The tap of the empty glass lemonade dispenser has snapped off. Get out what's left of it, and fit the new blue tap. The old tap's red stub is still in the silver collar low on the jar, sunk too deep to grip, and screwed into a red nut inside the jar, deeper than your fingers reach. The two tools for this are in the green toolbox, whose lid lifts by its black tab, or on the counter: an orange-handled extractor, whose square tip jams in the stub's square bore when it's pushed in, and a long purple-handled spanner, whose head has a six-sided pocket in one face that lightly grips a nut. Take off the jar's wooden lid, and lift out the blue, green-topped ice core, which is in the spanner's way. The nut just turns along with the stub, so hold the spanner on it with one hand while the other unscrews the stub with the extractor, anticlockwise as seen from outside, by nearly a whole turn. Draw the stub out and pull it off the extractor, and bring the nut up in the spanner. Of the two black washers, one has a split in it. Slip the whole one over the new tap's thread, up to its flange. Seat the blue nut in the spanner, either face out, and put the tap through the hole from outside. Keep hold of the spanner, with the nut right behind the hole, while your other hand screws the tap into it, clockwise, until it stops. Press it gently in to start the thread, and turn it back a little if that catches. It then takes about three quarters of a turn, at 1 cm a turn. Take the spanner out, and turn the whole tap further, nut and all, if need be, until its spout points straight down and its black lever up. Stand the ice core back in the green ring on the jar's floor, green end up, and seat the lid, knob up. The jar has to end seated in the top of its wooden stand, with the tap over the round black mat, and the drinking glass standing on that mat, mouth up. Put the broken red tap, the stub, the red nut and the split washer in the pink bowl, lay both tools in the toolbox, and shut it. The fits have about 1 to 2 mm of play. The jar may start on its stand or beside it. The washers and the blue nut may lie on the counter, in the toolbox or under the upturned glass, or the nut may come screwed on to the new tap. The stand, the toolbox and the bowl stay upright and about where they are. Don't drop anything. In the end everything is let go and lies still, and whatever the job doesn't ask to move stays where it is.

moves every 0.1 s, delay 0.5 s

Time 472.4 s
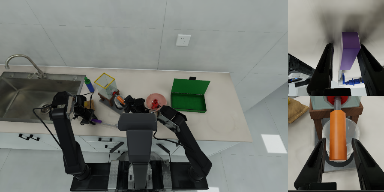C559 R464717373428530563566500575028 L417744347536593493523499597032

R502496500497498494490
R504492501494496491490
R505489501493494489490
R507487503492494488490
R507486503492494488490
R507487502494495490490
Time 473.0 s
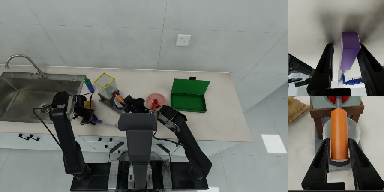C559 R464717373428532562565500576022 L417744347536593493523499597032

R507489501495495492490
R510493497498497496490
R513496495
R513498493
